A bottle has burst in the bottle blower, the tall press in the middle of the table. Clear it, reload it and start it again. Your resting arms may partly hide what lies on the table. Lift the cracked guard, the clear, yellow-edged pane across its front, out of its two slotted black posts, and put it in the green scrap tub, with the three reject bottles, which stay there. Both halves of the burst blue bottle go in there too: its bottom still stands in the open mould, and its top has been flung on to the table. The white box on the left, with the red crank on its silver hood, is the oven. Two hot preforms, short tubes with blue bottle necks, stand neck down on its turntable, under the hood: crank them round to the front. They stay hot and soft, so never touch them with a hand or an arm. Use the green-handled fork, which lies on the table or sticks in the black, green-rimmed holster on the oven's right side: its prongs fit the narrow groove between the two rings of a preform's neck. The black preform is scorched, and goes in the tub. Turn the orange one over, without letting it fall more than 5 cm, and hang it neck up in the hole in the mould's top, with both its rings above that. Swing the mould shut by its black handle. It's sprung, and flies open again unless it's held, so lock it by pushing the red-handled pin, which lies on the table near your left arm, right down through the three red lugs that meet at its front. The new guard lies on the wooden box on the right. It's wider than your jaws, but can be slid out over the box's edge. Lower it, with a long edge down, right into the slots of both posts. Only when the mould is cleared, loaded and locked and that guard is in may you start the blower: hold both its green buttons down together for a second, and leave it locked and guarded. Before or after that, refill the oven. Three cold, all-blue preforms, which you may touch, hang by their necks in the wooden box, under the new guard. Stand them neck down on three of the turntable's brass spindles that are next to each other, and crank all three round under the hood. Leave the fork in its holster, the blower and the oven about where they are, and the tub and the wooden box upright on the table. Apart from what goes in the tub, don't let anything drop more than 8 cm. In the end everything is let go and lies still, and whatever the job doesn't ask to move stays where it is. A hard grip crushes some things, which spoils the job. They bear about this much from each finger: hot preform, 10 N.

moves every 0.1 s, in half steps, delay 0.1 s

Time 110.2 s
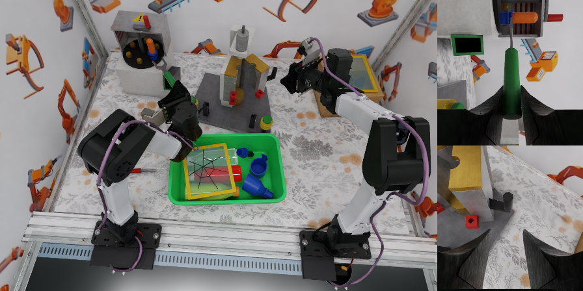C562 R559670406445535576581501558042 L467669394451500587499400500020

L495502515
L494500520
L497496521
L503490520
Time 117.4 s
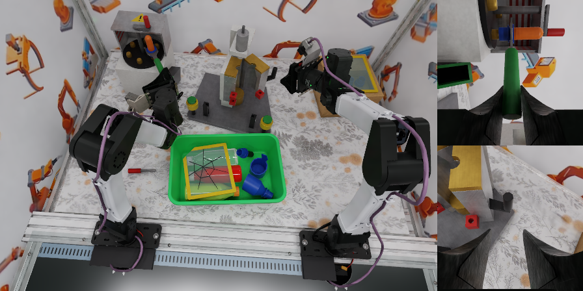C562 R559670406445535576581501558042 L457665406459498591498400496020

L498486492
L501498494
L501500494
L501500494
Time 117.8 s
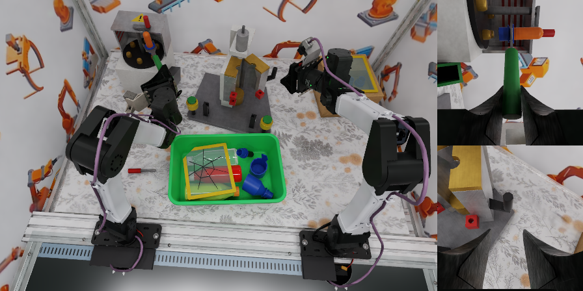C562 R559670406445535576581501558042 L457662405458496591497400494020

L501500494
L501500494
L501500494
L501500496
L501498496
L501494498
L500494498
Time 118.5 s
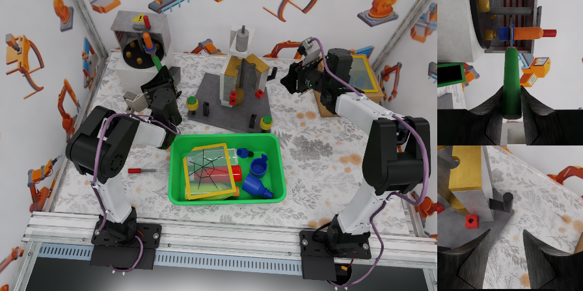C562 R559670406445535576581501558042 L457663405459496591497400495020

L500494498
L500496498
hold
hold
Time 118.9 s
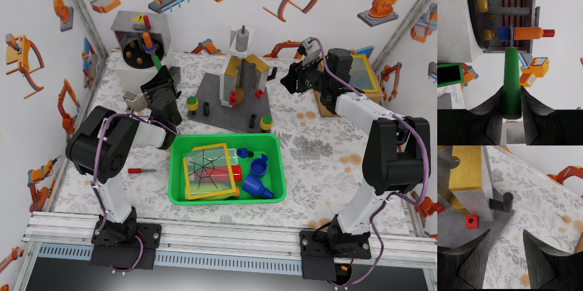C562 R559670406445535576581501558042 L456663405458495591497400494020

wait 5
L503494495502502500490
L507486488504504499490
L510482473504508501490
L518480461505512503490
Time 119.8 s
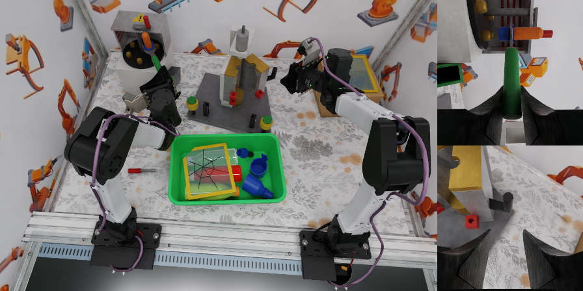C562 R559670406445535576581501558042 L456662403458495591497400493020

L528482452503516505490
L538482450503520505490
L540474452506528509490
L539464454512534509490
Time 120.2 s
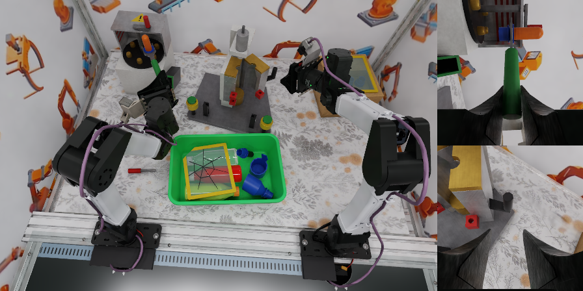C562 R559670406445535576581501558042 L457659395463493593498400491020

L524450460520538514490
L512440464524540517490
L506456474516532527490
L504474483506522536490
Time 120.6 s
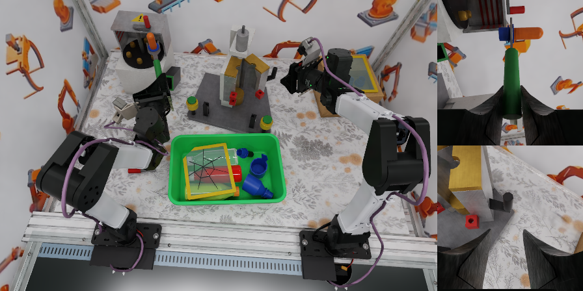C562 R559670406445535576581501558042 L459652388478484596502401484020

L519494485498516546490
L528510487492512553490
L530522489487508558490
L533530490483506561490
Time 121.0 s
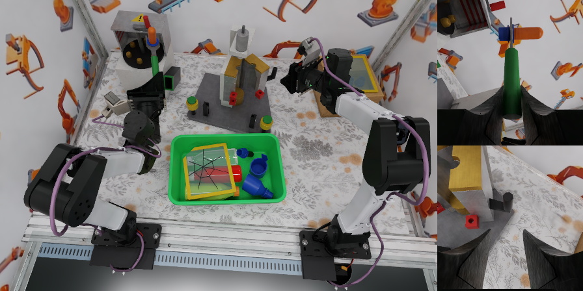C562 R559670406445535576581501558042 L459647385486477596519404480020

L535532490481506562490
L538534487482508564490
L540534487482508564490
L538534487482506564490
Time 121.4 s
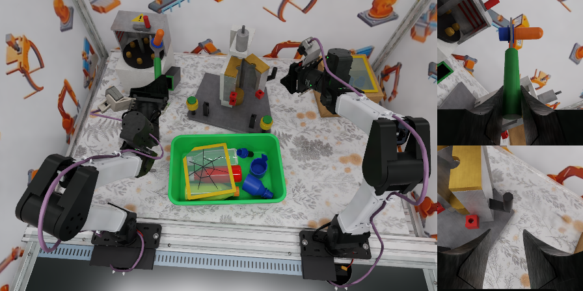C562 R559670406445535576581501558042 L461647382492477597544412483020

L538532487484506563490
L536528488488506562490
L534522488492506561490
L534518488496506561490
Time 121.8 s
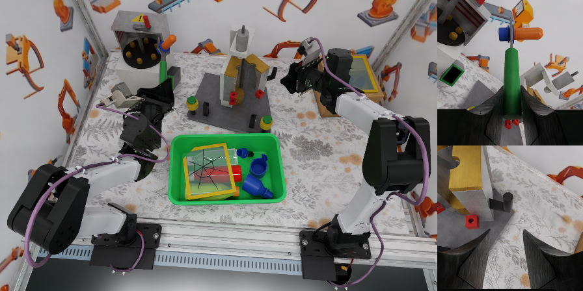C562 R559670406445535576581501558042 L464648379498479598566426486020

L536520488496506563490
L536524488496506563490
L537528490496506564490
L534528488496506564490
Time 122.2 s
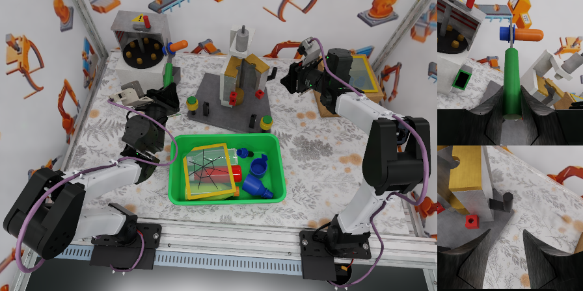C562 R559670406445535576581501558042 L468648377505479598583447484020

L532528488496506564490
L532526487496506564490
L534520488498506562490
L534518488500506562490
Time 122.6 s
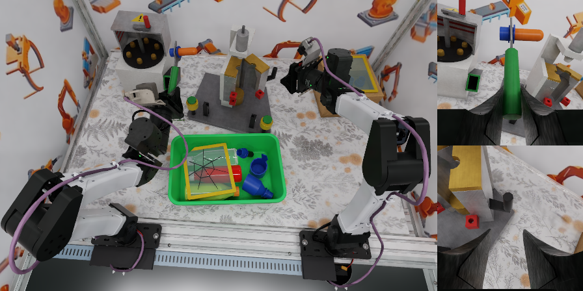C562 R559670406445535576581501558042 L471649374511480597595472483020

L535514490504506561490
L533510490508504560490
L533508492512504559490
L535508492513504558490
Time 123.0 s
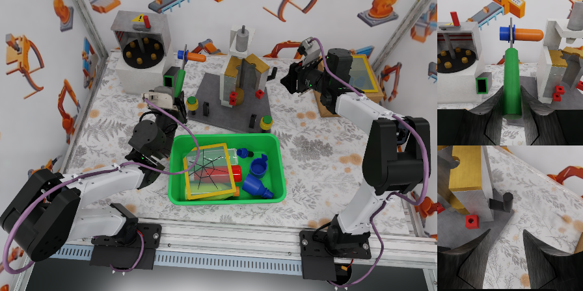C562 R559670406445535576581501558042 L475649372518481597598499482020

L535512492513504558490
L537518493513506558490
L536520494513506558490
L537520493514506560490
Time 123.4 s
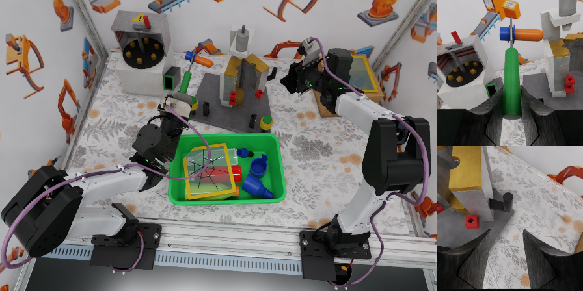C562 R559670406445535576581501558042 L478649370524480595595526482020

L539516493516506560490
L541514493516508560490
L541512493517506558490
L541510491519506555490
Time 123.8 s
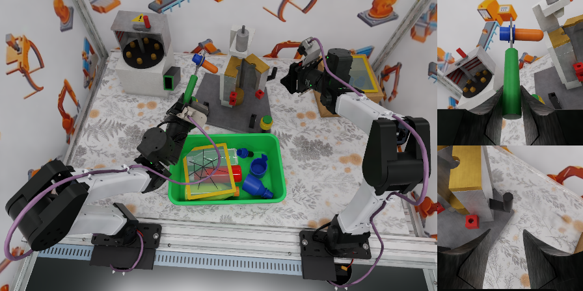C562 R559670406445535576581501558042 L481650369530481593584552484020

L541510493523506554490
L541508493525506554490
L541510493527506553490
L543508490527508553490
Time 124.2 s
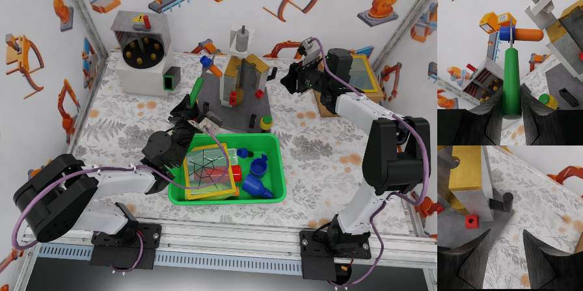C562 R559670406445535576581501558042 L485650368536480591568572489020

L543510490529508553490
L543510490529508555490
L543514490529508555490
L545514490527508555490
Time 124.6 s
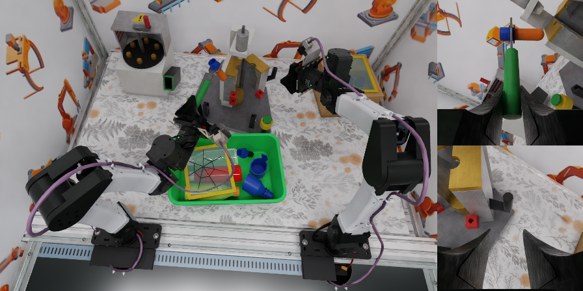C562 R559670406445535576581501558042 L488651367542479588548588498020

L547522491523508556490
L548532495520508559490
L553546506511506555490
L555556516503506551490
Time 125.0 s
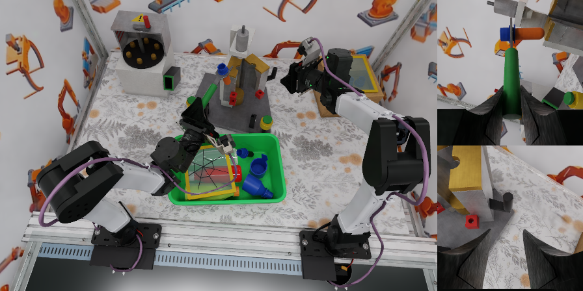C562 R559670406445535576581501558042 L492654366548482586524597508020

L566558528493508541490
L575556538485508532490
L576542546485510524490
L572542547484512520490
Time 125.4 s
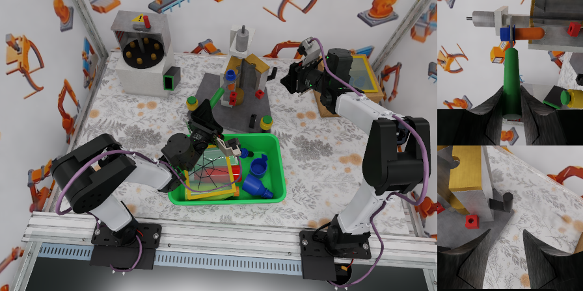C562 R559670406445535576581501558042 L498659370550492586507600506020

L559538550485512516490
L547534553487510513490
L535530543488508511490
L526522541492504508490
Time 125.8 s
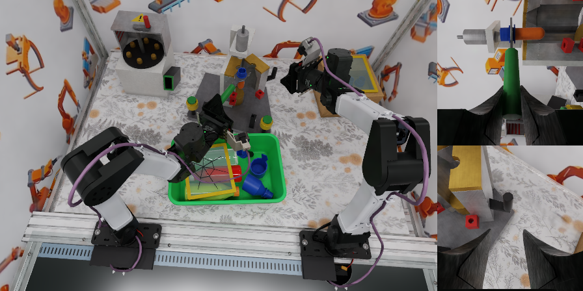C562 R559670406445535576581501558042 L505661375554497584502600502020

L523520538491504506490
L524518540493502506490
L521516538493502504490
L520518532493502504490
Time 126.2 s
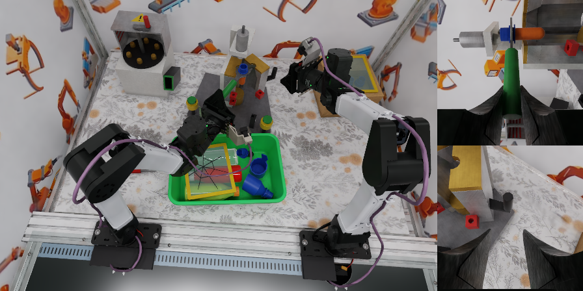C562 R559670406445535576581501558042 L506660379553499585501600501020

L518516533495502503490
L517512537496500501490
L516514533
L515516527
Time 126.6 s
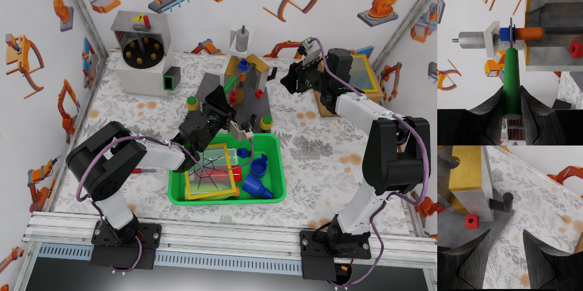C562 R559670406445535576581501558042 L506659382552498585501600501020

L515518519495504503490
L515520519495504503490
L514520517495504503490
L514518517494502501490
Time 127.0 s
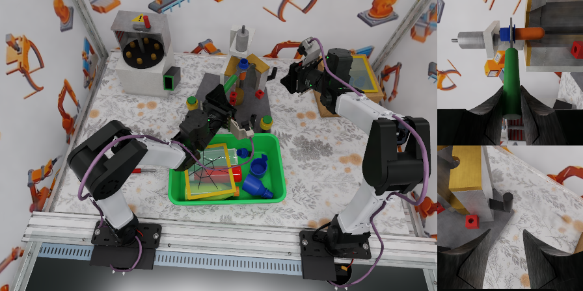C562 R559670406445535576581501558042 L506659383552499585501600501020

L511516514
L508512508
L503508503
L500502502
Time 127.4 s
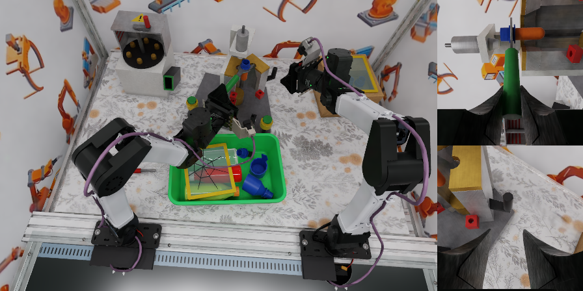C562 R559670406445535576581501558042 L508661385553501585499600499020

hold
hold
hold
hold
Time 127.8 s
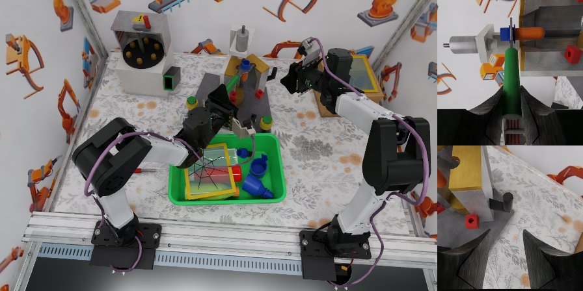C562 R559670406445535576581501558042 L508662385553501585500600498020

hold
R498504509501502498500
R498508517 L499500502
R487514534501504498500 L495500503
R478520548 L491500506
R477524544 L493500504
R476530540 L493502504500498500490
R479526536498502500500 L494502501
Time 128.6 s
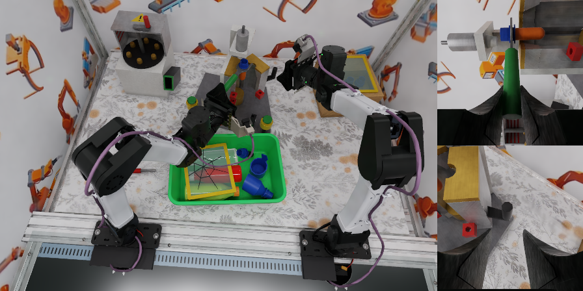C562 R556671410446536576581500558042 L507662386552501585500600498020

R478518540 L494502501
R478516536 L494502501
R482518529 L494502501
R484520526 L494502501500498500490
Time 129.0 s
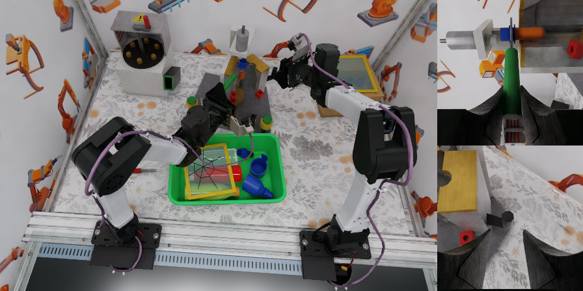C562 R553673414445536576581499559042 L506662386552501586500600498020

R486520528499502502500 L494502501
R486518528 L492502502
R485518526 L490504502
R488518519 L490504502500498502490
